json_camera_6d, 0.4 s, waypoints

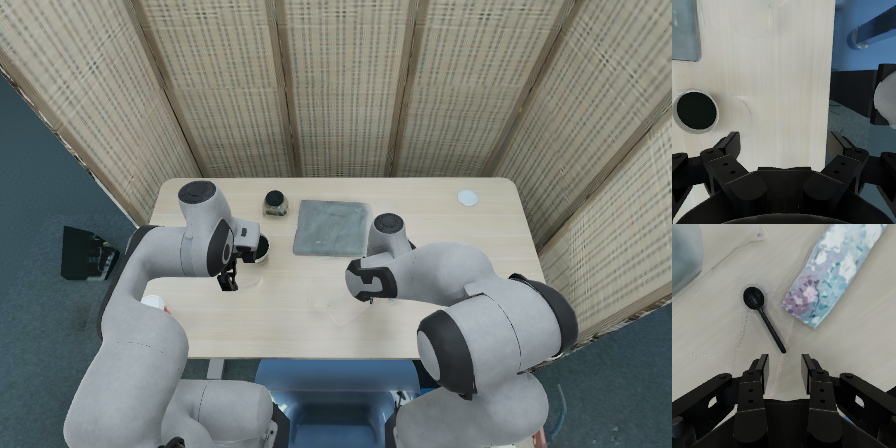R 127 179 1187, 1 56 83, 80 49 -34, 32. L -255 122 999, 1 56 83, -1 83 -56, 85. Camera 1211, -1 -54 -84
{"right": {"position": [0.127, 0.179, 1.187], "rotation": [0.602, -0.668, 0.438, 0.799, 0.494, -0.343], "gripper": 0.032}, "left": {"position": [-0.255, 0.122, 0.999], "rotation": [1.000, 0.002, -0.015, -0.010, 0.830, -0.558], "gripper": 0.085}}

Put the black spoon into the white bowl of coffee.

{"right": {"position": [0.121, 0.200, 1.227], "rotation": [0.158, -0.825, 0.543, 0.987, 0.126, -0.097], "gripper": 0.032}, "left": {"position": [-0.255, 0.122, 0.999], "rotation": [1.000, 0.002, -0.015, -0.010, 0.830, -0.558], "gripper": 0.085}}
